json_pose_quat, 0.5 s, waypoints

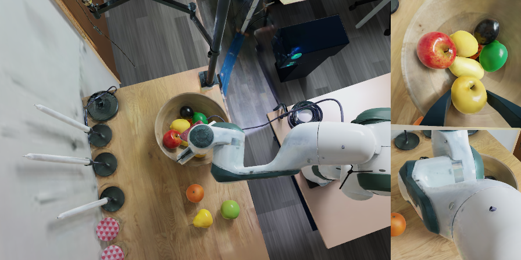R 529 -260 87, 1 0 -100, -95 -33 0, 77. Camera 580 -165 1107, -6 -17 -98, -95 32 0
{"arm": {"position": [0.529, -0.260, 0.087], "rotation": [0.001, -0.815, 0.580, -0.002], "gripper": 0.077}}

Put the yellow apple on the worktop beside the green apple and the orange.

{"arm": {"position": [0.528, -0.258, 0.124], "rotation": [0.001, -0.814, 0.580, 0.001], "gripper": 0.072}}
